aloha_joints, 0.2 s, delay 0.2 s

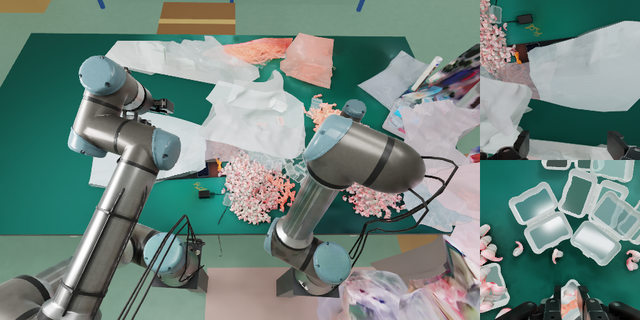R joints 64 -72 120 -137 -90 15, 501 -352 25, 0 0 -100, 66 75 0, 22. L joints 73 -125 111 -102 -82 -15, 373 313 420, 45 0 -89, 0 100 0, 87. Camera -154 31 1078, 49 1 -87, 5 -100 2
[1.277, -2.188, 1.944, -1.780, -1.439, -0.264, 1.00, 1.110, -1.263, 2.090, -2.400, -1.575, 0.259, 0.25]

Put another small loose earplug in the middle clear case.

[1.277, -2.188, 1.944, -1.780, -1.439, -0.264, 1.00, 1.110, -1.313, 2.066, -2.325, -1.575, 0.260, 0.25]
